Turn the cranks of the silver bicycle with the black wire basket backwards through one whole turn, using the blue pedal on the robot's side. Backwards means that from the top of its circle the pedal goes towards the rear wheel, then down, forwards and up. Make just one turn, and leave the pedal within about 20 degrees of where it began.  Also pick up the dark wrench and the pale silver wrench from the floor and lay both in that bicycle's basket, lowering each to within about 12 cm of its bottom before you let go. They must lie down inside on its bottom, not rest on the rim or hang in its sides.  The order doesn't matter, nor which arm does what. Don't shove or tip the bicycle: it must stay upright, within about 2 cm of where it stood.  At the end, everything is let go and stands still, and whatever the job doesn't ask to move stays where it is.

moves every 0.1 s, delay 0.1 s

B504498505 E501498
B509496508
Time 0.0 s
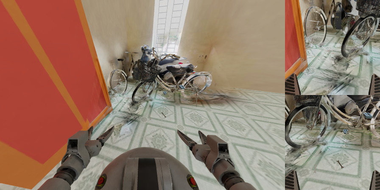C533 R571618325502539592600502497119e548563165 L438610327498535594600501502119e439560163 E500533

B513494511
B517492513
B519491513
B520490513
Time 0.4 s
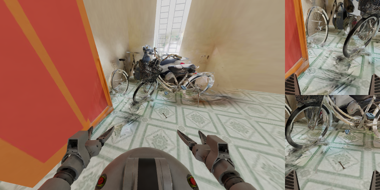C532 R571616332501539592600502497119e549561172 L438609334498535594600501502119e440559169 E500533

B521490513
B521490513
B521490513
B521490513
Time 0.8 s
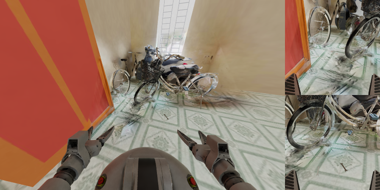C532 R571615328502539592600502496119e547560167 L439607331499535594600501501119e438558166 E500533

B520490513
B520490513
B520490513
B520490513
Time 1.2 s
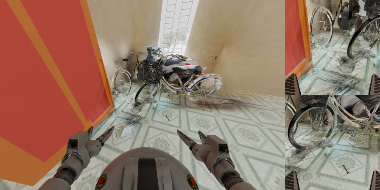C532 R571613327503539592600502496119e545558167 L438606332499535594600501500119e436556167 E500533

B521490513
B521490513
B521490513
B521490513
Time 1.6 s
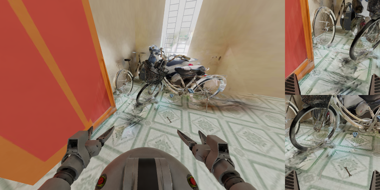C532 R569620328501539592600502498119e546565167 L436612329497535594600501503119e437562165 E500533

B520490513
B520490513
B520490513
B520490513
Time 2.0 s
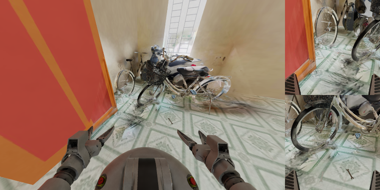C532 R571616325501539592600502498119e549561165 L439608327497535594600501503119e440559162 E500533

B520490513
B520490513
B521490513
B521490513
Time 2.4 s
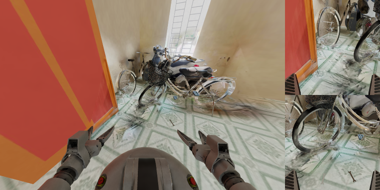C533 R573615328501539592600502498119e552560168 L440608329497535594600501503119e443558164 E500533

B521490513
B521490513
B520490513
B520490513
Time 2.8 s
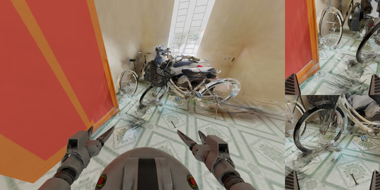C532 R575613324502539592600502497119e551559163 L442606326498535594600501502119e442556161 E500533

B520490513
B520490513
B520490513
B520489513
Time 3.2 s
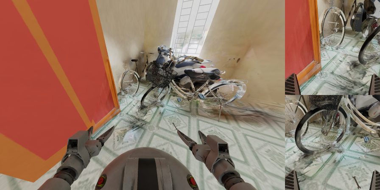C532 R575613326502539592600502497119e552558166 L442605328498535594600501502119e443555164 E500533

B520489513
B520489513
B520490513
B520490513
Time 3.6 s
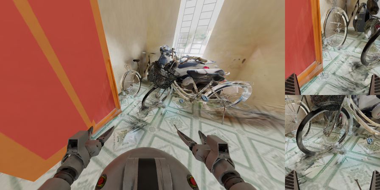C532 R573615328502539592600502497119e549560167 L440608330498535594600501502119e440558166 E500533

B520490513
B520490513
B520490513
B520490513
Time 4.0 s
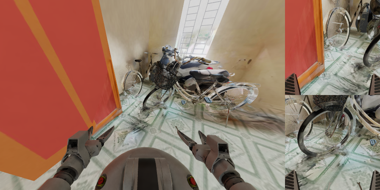C532 R573617329502539592600502497119e550562169 L440609331498535594600501502119e441559167 E500533

B520490513
B520489513
B520489513
B520489513
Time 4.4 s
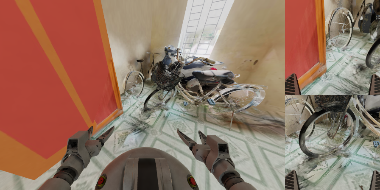C533 R571615331500539592600502499119e550561170 L438608331497535594600501503119e441558167 E500533

B520489513
B520490513
B520490512
B520490512
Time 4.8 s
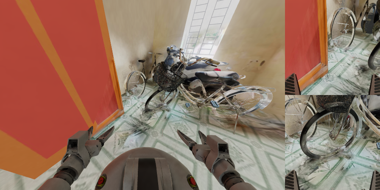C532 R571615328501539592600502498119e549560168 L438608330497535594600501503119e440558165 E500533

B520490513
B520490513
B520489513
B520489513
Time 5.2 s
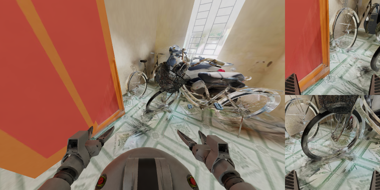C532 R573615327502539592600502497119e550560167 L440608330498535594600501502119e441558165 E500533

B520489513
B520489513
B520490513
B520490513
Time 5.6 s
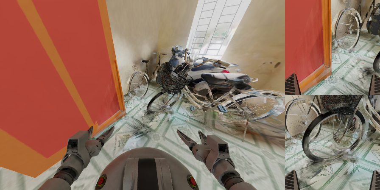C532 R571615327502539592600502497119e548560166 L438608329498535594600501502119e439558164 E500533

B520490513
B520490513
B520489513
B520489513
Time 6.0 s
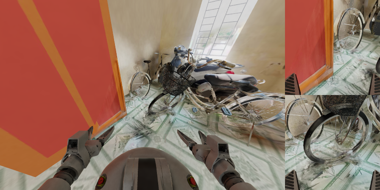C532 R574616328500539592600502500119e555561168 L441608327496535593600501504119e446558163 E500533

B520489513
B520489513
B520490513
B520490513
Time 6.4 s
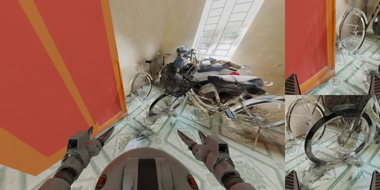C533 R572617325503539592600502496119e546562165 L439609329499535594600501501119e437560164 E500533

B520490513
B520490513
B520490513
B520490513
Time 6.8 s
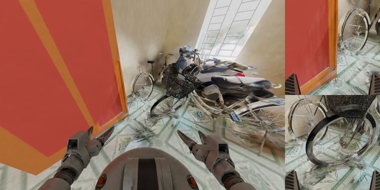C532 R574615328501539592600502498119e551560168 L441608330498535594600501502119e442558165 E500533

B520490513
B520490513
B520490513
B520490513
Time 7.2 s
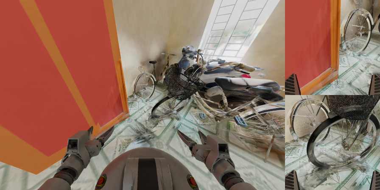C533 R571616326502539592600502497119e547562166 L438609329498535594600501501119e438559165 E500533

B520490513
B520491513
B520491513
B520491512
